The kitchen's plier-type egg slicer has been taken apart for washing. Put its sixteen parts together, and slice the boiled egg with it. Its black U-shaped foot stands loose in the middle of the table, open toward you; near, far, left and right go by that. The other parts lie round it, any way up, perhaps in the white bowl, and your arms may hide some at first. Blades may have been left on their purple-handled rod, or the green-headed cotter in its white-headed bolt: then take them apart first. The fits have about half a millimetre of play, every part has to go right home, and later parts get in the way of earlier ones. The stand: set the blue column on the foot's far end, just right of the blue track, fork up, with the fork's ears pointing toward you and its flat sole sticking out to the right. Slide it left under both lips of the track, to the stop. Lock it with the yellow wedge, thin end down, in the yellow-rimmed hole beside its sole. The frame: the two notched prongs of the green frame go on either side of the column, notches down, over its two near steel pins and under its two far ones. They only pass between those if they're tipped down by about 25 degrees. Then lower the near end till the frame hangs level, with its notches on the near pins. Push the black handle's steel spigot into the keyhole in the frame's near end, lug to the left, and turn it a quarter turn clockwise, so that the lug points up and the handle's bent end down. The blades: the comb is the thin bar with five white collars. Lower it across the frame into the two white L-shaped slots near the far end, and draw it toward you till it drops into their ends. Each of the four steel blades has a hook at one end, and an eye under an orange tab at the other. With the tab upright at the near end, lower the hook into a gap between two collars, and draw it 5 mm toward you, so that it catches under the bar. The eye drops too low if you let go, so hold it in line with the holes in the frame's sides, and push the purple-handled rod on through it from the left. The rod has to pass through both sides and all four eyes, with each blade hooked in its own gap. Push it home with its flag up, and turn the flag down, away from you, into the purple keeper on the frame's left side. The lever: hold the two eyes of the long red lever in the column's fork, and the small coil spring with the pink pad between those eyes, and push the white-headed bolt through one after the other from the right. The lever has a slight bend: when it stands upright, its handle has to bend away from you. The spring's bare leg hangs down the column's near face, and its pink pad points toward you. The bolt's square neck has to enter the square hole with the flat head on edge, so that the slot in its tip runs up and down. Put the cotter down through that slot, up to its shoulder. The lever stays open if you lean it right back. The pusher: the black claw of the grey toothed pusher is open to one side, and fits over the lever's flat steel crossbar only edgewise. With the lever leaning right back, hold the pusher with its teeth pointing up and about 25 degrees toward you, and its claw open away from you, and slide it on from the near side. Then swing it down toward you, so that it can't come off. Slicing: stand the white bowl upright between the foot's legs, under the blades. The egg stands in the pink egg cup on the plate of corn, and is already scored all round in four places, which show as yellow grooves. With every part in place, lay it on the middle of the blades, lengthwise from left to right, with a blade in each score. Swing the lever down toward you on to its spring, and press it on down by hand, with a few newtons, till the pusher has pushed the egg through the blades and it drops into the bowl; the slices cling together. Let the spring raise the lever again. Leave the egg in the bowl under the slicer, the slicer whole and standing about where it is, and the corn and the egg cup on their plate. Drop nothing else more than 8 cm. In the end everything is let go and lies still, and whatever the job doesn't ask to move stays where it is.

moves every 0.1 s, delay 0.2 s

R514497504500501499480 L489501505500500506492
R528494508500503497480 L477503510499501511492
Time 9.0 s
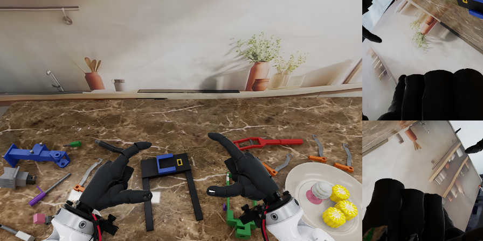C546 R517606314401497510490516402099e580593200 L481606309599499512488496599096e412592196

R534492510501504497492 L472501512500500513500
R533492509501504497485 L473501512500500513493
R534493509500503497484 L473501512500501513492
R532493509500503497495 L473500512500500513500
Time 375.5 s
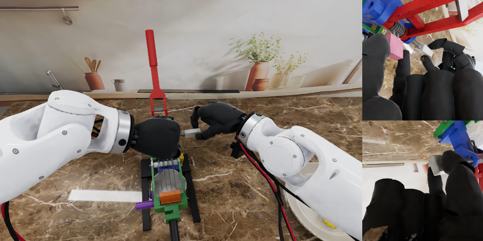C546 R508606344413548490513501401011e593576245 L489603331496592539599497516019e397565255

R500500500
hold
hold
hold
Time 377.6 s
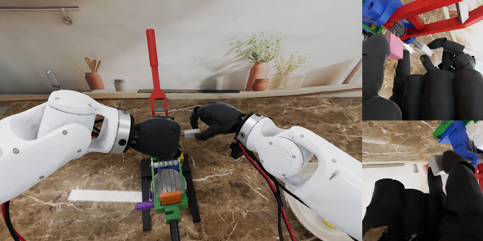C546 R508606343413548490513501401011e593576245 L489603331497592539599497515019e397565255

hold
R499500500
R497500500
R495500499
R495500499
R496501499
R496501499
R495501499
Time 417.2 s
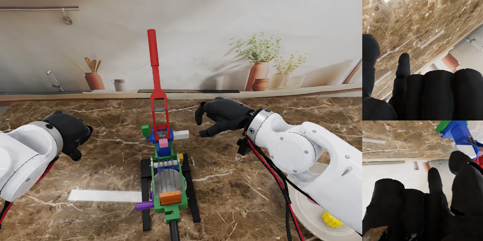C546 R512603344412547489513501401022e595575244 L429614334504600503484497599033e385569231

L475518497496500519505
L475518497495500519505
L475518497495500519500
L475518497496500519500
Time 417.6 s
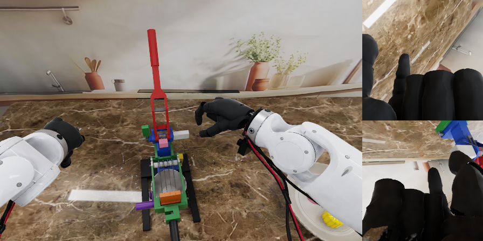C546 R512603344412547489513501401022e595575244 L418620333476597499484498599036e386569234

L475519497496500519500
L475519496495500519500
L474518496495500520500
L474518497496500520500
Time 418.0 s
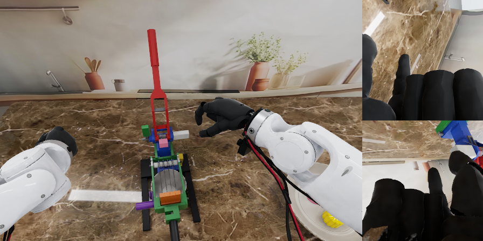C546 R512603344412547489513501401022e595575244 L408626332450587494485498599037e388570236

L485513498497500511500
L487512497497500509500
L484509499498500512500
L483512497497499512500
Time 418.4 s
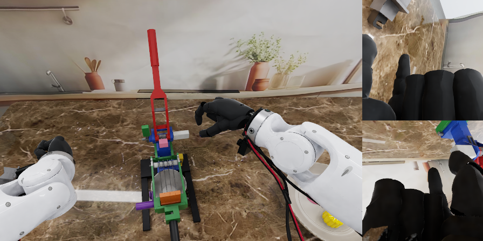C546 R512603344412547489513501401022e595575244 L399632331432573491486499599037e390572238

L491508498498499507500
L492506499498500506500
L492505499498500507500
L492506499498500506500
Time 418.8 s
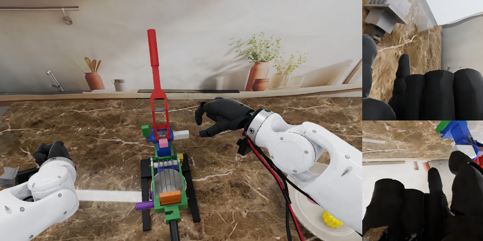C546 R512603344412547489513501401022e595575244 L394635331424563489485499599037e392573240

L494506499499500505500
L493505499499500505500
L493505499499500505500
L493504499499500505500
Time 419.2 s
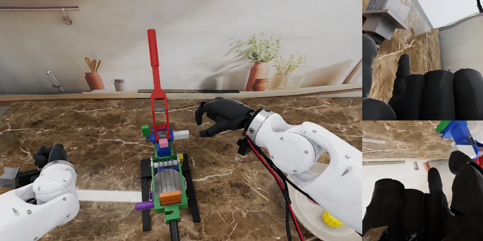C546 R512603344412547489513501401022e595575244 L391637331419557488486500599037e394574240

L496503499499500504500
L498502500
hold
hold
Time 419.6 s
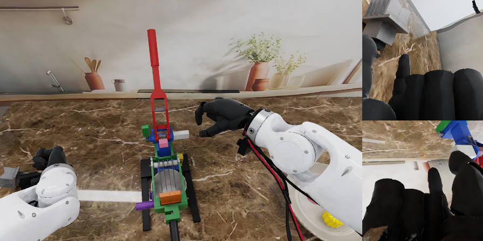C546 R512603344412547489513501401022e595575244 L389638330416552488486500599037e395575241

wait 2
L491506499
L482510498
L483508496
L486508496
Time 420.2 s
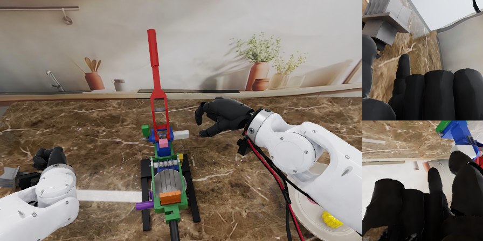C546 R512603344412547489513501401022e595575244 L387640331416552488486500599037e395575241

L488509497
L486508496
L491505497
L493504498
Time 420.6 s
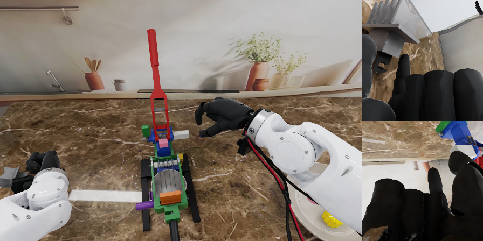C546 R512603344412547489513501401023e595575244 L382643330415552488486500599037e394574240

L494504498
L493505497
L493504498
L496505498499500500489
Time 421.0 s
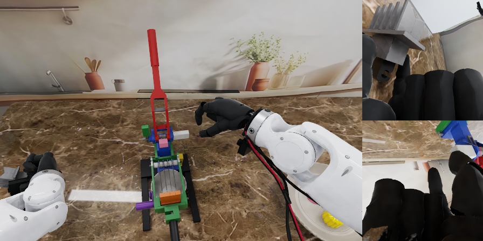C546 R512603344412547489513501401023e595575244 L379644330415552488486500599037e394574240

L499507499499500500489
L500506499500499500495
L501504499500499500474
L500502499500500500473
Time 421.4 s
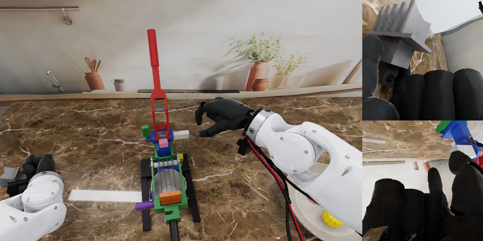C546 R512603344412547489513501401023e595575244 L378646329415552488486501599028e394575240

L500501499500500500481
L500501499500500500481
L500501499500500500481
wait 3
L500486499
L501471499499500499490
L502475503
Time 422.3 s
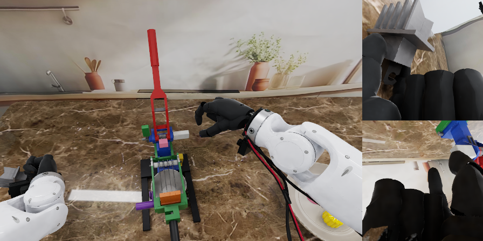C546 R512603344412547489513501401023e595575244 L378646329415552487486501599023e394575239

L513478504499502492490
L522478500496504485490
L525473503497505482490
L527476503497505481490
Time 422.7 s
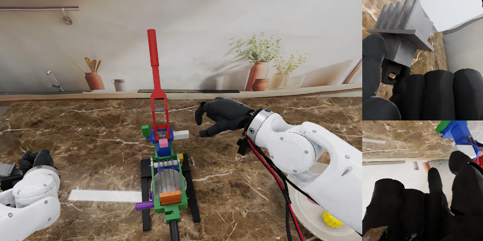C546 R512603344412547489513501401023e595575244 L381638328420558486487506599023e389570237

L527477502497504481490
L525476502498504482490
L525476502498504482490
L525476502498504482490
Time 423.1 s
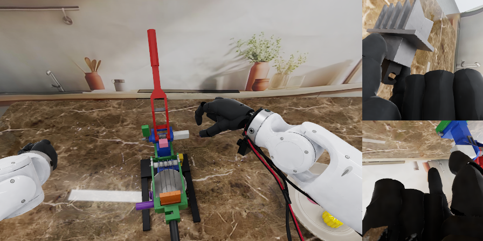C546 R512603344412547489513501401023e595575244 L392631327437577486496515599023e382563234

L525476503498504482490
L524477503498504482490
L523477503499504482490
L523477502499503482490
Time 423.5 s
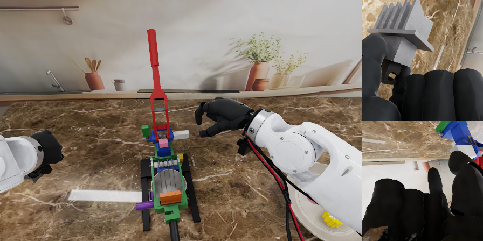C546 R512603344412547489513501401023e595575244 L403624326460590483506521598023e378557232

L523477502499503482490
L523478502499503481490
L522478502500502481490
L522479502500501482490
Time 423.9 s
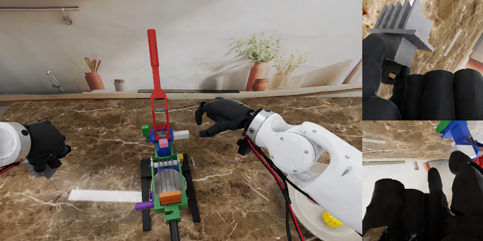C546 R512603344412547489513501401023e595575244 L414616326485597481517522596023e376553230

L522481501499502482490e499501496
L522481501499502481490
R499496496499501508500 L522481501500501481490
R498491492498501515500 L522481501500500482490
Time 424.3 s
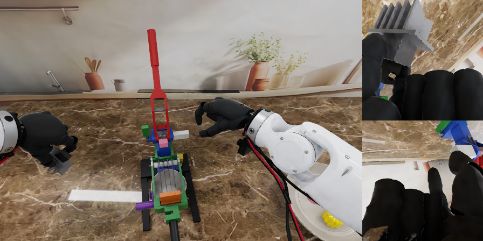C546 R512603344412547489513501401023e595575243 L424609325512597479526518595023e375552229

R498492489497500518508 L522481500499500481490
R499492489498500518508 L522482500499500481490
R499493490497501518508 L522482501500500481490
R499493490497501518505 L523482500500500481490
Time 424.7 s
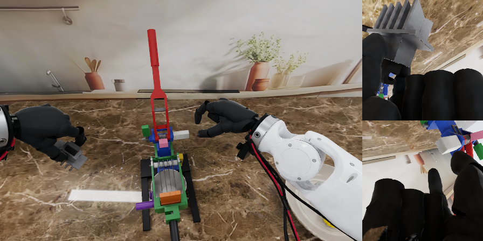C546 R511599341405528489512502401027e595577240 L434602325538589476531512594023e375552228

R498493490497500518507 L523482500499499481490
R499493490497500518505 L523483500499499481490
R499493490497501518506 L524483500500499481490
R499493490497501518505 L524483499500498481490
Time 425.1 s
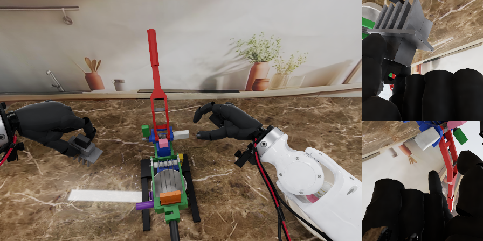C546 R510595337401501488512501401035e594581235 L444595324562575475532504595023e376555227

R498493490497500519507 L524482499499498481490
R498492490498500519505 L525482499499498481490
R498493490498501518506 L525482499500497481490
R498493490497501518500 L526482498499497481490
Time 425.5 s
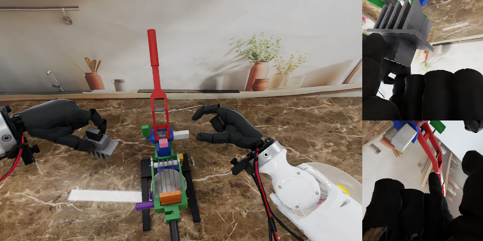C546 R509591333404474489511501401042e590585231 L454589324581554476530497595023e377559226

R498493490497500518500 L526482498499497480490
R498492490497500518500 L526481498499497480490
R498492491497500518500 L525482498498496481490
R498492490497500519500 L526481498498496481490
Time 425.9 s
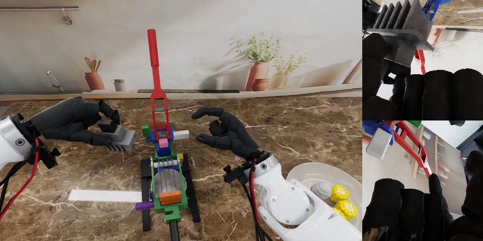C546 R509587328414450490511501401046e585589228 L464582323594529480524492597023e381565225

R498493490497501519500 L526481497498496481490
R497494490497501518500 L526481497498496481490
R496493490497500518500 L527482497498495481490e524527494
R497492489497500518500 L527482496497495481490e527528493
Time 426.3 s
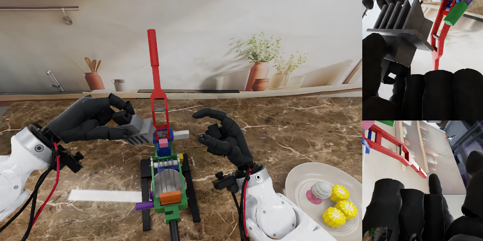C546 R508582325431428493510501400046e580592225 L474575323599502486515490598023e387574224

R497496493498500511500 L526481497497495481490
R498500497499500503500 L525480498497494481490
L525482497497495483490
Re492503495 L522485496497496486490
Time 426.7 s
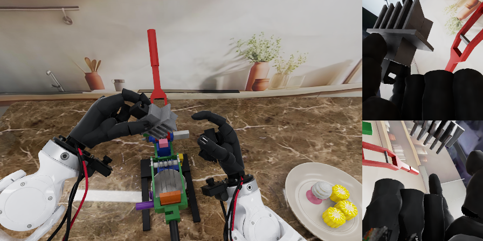C546 R507580322446416495510499400046e575595222 L485569322597475494504492600023e397584221

Re491504494 L517487497498497489490
L510492498499498493490
L508493499499498495490
L508493499499498494490
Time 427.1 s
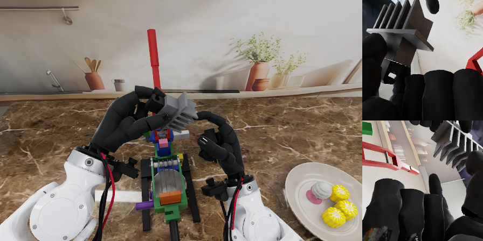C546 R507580322445416495510499400046e573596221 L493564321591458501497496600023e407591220

L509492498499499494490
Re492503496 L507494499499499495490
Re491503496 L506494499499498496490
L506494499499498496490
